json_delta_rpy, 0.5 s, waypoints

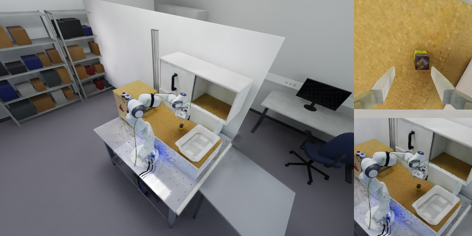R 385 -104 138, 1 2 -100, 31 -95 -1, 67. Camera -615 -879 1257, 58 48 -66, 67 -74 6

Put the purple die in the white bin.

{"arm": {"position": {"x": 4.6, "y": -22.0, "z": -26.1}, "rotation": {"roll": -1.2, "pitch": 0.5, "yaw": 0.5}}}
